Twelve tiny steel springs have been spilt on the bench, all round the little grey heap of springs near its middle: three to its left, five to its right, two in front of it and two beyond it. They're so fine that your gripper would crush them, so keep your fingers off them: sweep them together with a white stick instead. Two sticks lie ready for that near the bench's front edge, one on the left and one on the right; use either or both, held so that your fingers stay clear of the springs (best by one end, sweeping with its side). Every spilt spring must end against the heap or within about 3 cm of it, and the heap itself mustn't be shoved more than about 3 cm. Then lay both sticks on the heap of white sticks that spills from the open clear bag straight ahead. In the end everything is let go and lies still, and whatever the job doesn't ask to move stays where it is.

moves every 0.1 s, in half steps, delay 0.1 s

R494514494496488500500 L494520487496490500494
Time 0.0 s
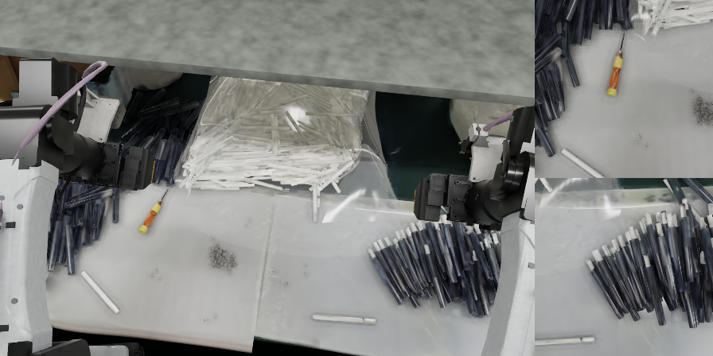C554 R570640339505588546599500488094 L435639355506588547599500488094

R486530490493476500500 L489542476488480500494
R473552479487454501488 L480572458481462500487
R464562473486438500488 L473584446481450500490
R459566469486426497487 L468594438478440500484
R455566467488420496492 L465598437478436500488
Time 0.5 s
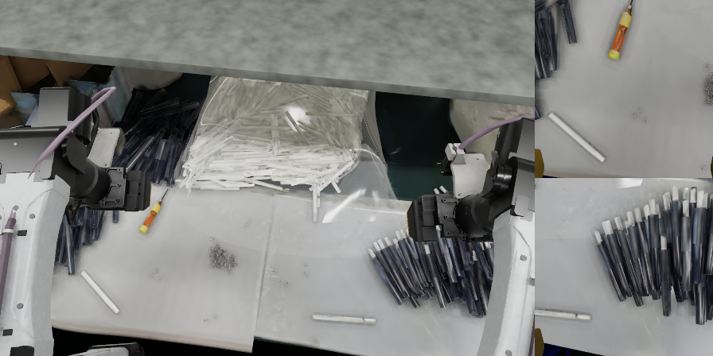C554 R566652335494594534599502514079 L432656346499595532600499508074

R454568465489416493489 L461602439479432497484
R455568467490414492492 L460604438478430495489
R452568469491412489488 L459602436479430492484
R454568472493412488492 L462602436479430490489
R457568470493414485488 L466602439483434487486
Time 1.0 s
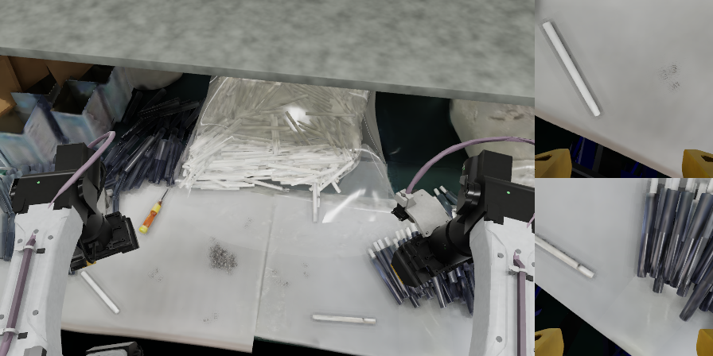C554 R558670327484598514580505560060 L426680331494599509588501548048

R464570469494416483492 L470604441484436486490
R468572468496416479489 L481604455490452488491
R470572467497416476492 L491604470493464488500
R472576468498418475488 L499586484496478490500
R474580469498420475492 L504572491497488492500
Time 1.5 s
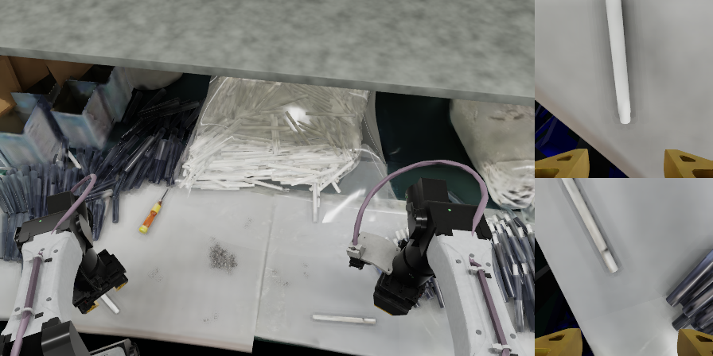C554 R549687321490600500537503593040 L420703323498600499570502571035

R484588475499436479494 L503540498501492494500
R493592481501452483500 L503518498501494497500
R500578488500472488500 L501504502502494496500
R502564489497484492500 L499502503503496498500
R504536495498492494500
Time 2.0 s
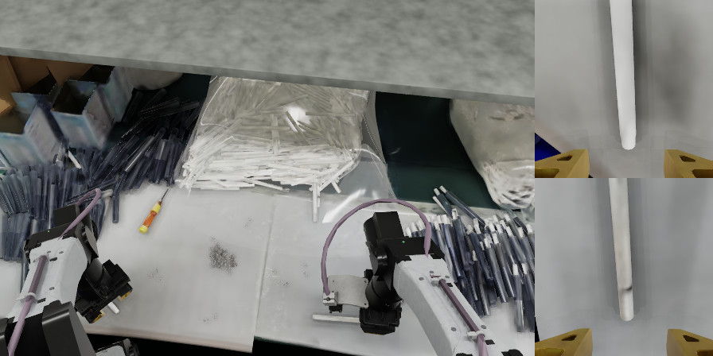C554 R546705318498600499509501600035 L421707322499600498569502572035

R502516496498494497500
hold
hold
hold
hold
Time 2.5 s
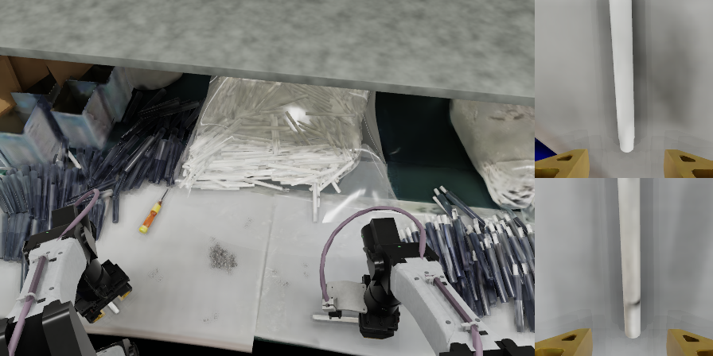C554 R547707317499600498508502600035 L421708322500600499568501573035

hold
hold
hold
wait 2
R501506502 L500504500
R503512501 L500510500500498500500
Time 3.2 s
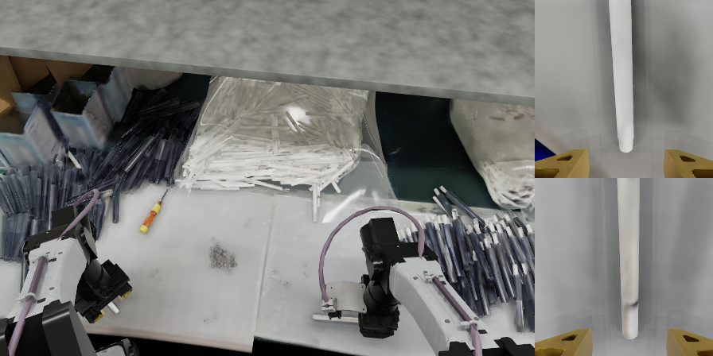C554 R547707318500600499507501600035 L421708322500600499568500573035

R505514497 L502514499
R507516496 L501516497
R508516497 L502518496497498499500
R508516497 L502518496
R507516496 L502518496
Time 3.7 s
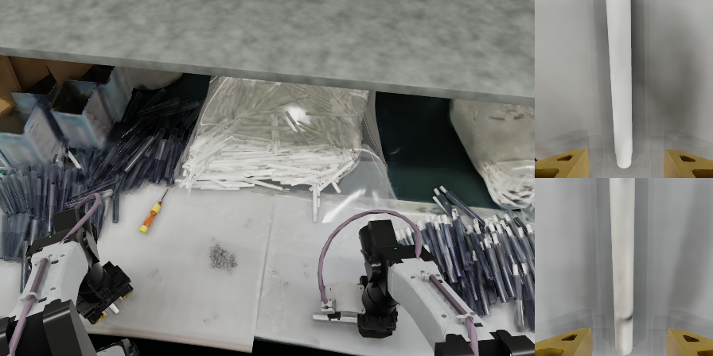C554 R547711318500600499505501600035 L421711323499600501567500574035

R508516497500500500500 L502520496496498498500
R510514496 L501518494
R510516496 L503518493
R508516497 L502520496
R500500500500500500500 L500500500500500500500
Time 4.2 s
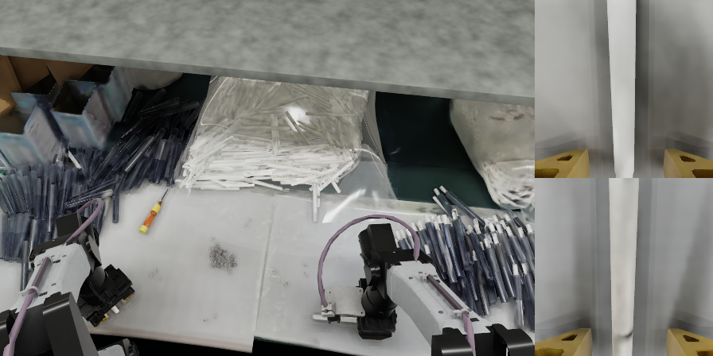C554 R547713318500600500503500600035 L421713322500600501566500575035

L500500500
R501498502 L500498500
R503496501
R503494501
R503492501
R503490501
R502488503
R502488503
R502488503503502501465 L500498500500500500466
R502490506503502501465 L500498500500500500466
R502490506503502501490 L500498500500500500490
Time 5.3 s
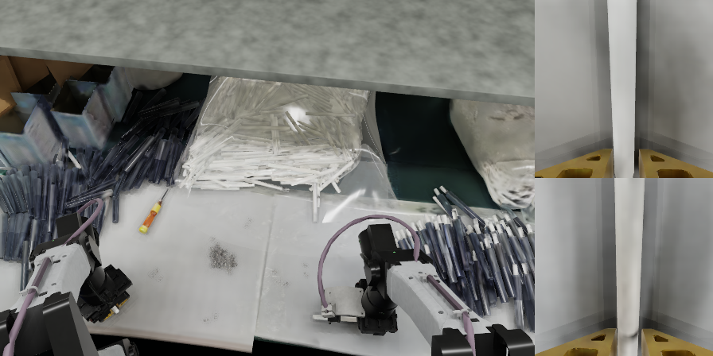C554 R547713318500600499503501600008 L421713323500600501566500575007

R502490506503502501493 L498498501500500500495
R501490509504502500493 L498500501500500500495
R501490509506502501493 L499500503500500500495
R498450527514502503493 L495460515508500505495
R496414543521500503493 L489422528517500508495
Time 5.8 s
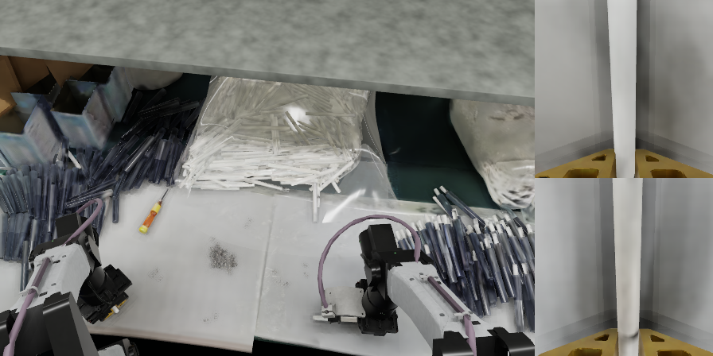C554 R547708318500600501503499600008 L421711322500600500566500575007

R487406544522516505493 L499408539521518510495
R482422528514530508493 L510418539517536508495
R471466511500554507493 L532460525500560504495
R460496511495570508493 L543488523494576502495
R453508511494582509493 L547498525495584503495
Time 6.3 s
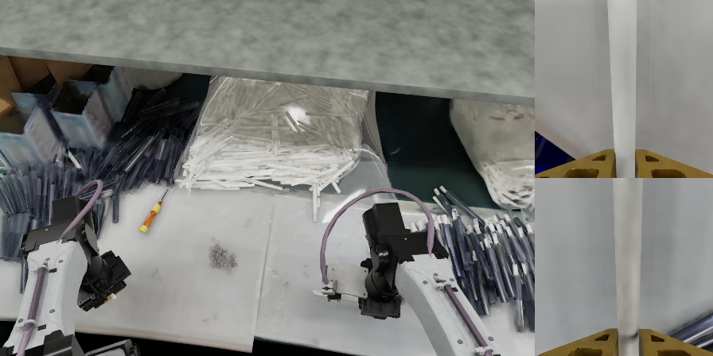C554 R543697322499600507526494596008 L425701326499600505584498554007

R454508510494590509493 L547498525495588503495
R455502514498594508493 L536526512497570502495
R454500517500596507493 L525556498494550502495
R453502516498596508493 L514562489493530500495
R455502514497596507493 L509556480488518500495
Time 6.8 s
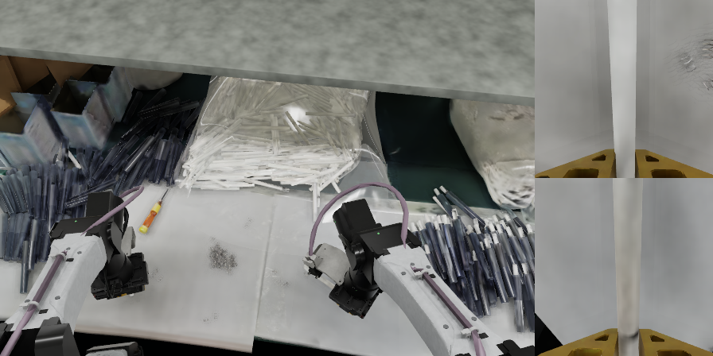C554 R535698323498600505567497574008 L431707327500600503597500523007

R455502514497596507493 L506530491496512500495
R453502516497596507493 L506518494496508500495
R453504516497596507493 L504512495496506500495
R456504516499596506493 L505510497498506501495
R456506516499596506493 L505510497498506501495
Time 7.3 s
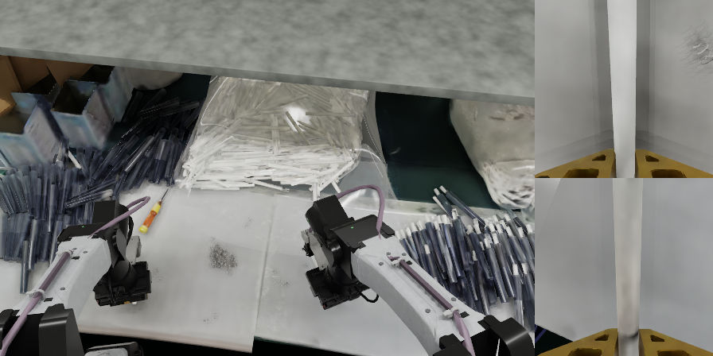C554 R526698325498600504596501528008 L431709327500600502598500521007

R456506516499594506493 L505510497498506501495
R473538503494572502493 L502508496
R491568489492552498493 L501506497
R503574479490532495493
R511570465486518492493
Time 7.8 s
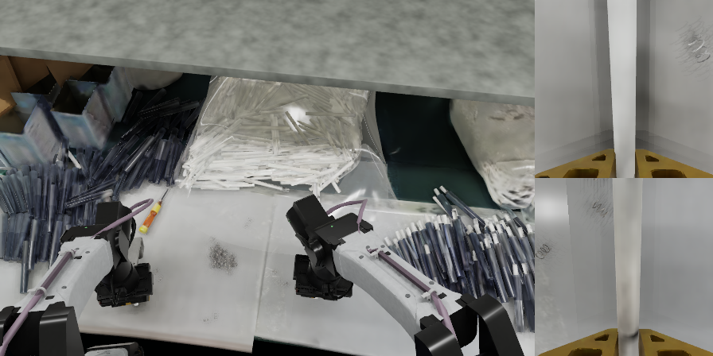C554 R521703326498600504599503487008 L432711326500600501598500519007

R507546474489510493493
R505530482492504495493
R505524485492502495493
R505522485492502495493
R505522485492502495493
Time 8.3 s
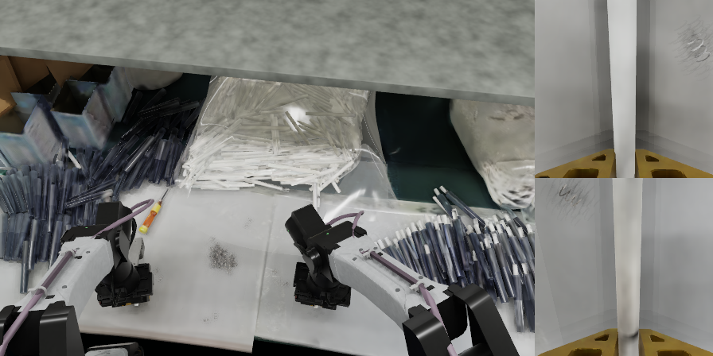C554 R521707325499600502599502484008 L432711326500600501598500519007

R505520485495502496493
R503516486
R502510492
R502504499
hold
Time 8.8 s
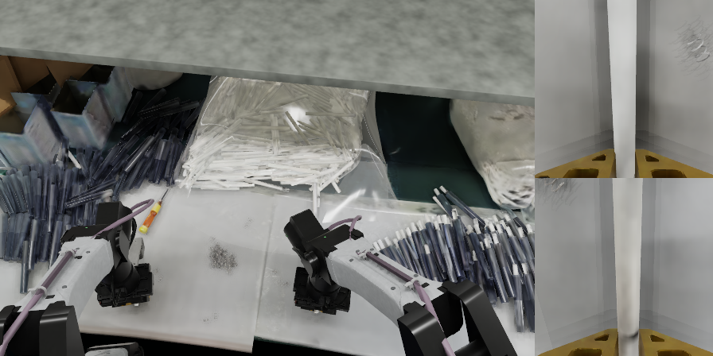C554 R522709323500600500599500483008 L432711326500600501598500519007

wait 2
L503506501
L507512500497500499495
L513512499
L516512499
L534498516503496498495
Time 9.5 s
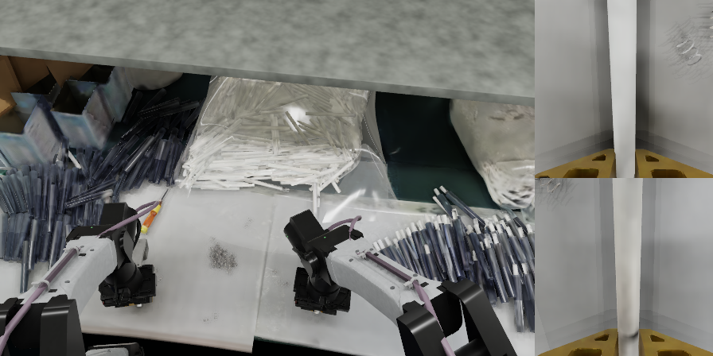C554 R522709323500600500599500483008 L434713326500600500599500516007

L549488533507494496495
L565486535507492496495
L573486537506490494495
L579486535506488494495
L581486534506486494495
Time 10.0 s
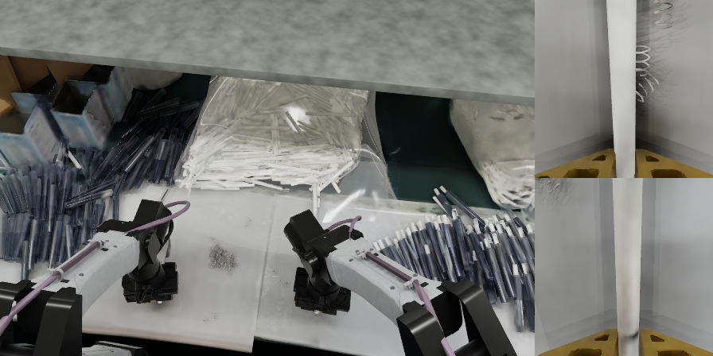C554 R522709323500600500599500483008 L446713329500600500599500512007

R498506497497498499493 L582486533504484495495
R497514495496498500493 L581486531504484495495
R494518494 L579486531504484495495
R492518495 L575486528504484495495
R479506508499498503493 L565486528504486495495
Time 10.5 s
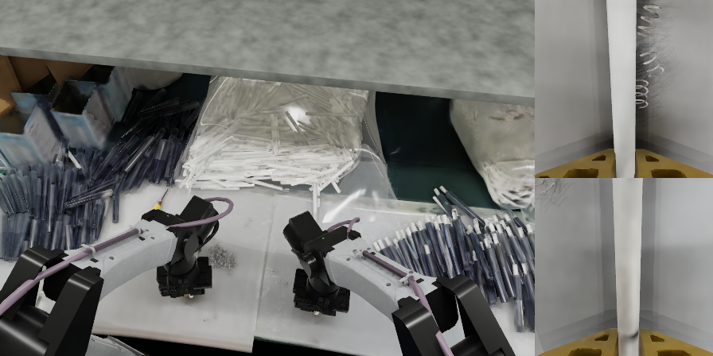C554 R522711323501600499599499483008 L461713332500600500599500513007

R468496520503498505493 L555486527504486495495
R452494521504500507493 L532454525510488494495
R435490525504500510493 L515422524515490493495
R424490522501502509493 L507400541519488488495
R419490521501502509493 L511390562522486482495
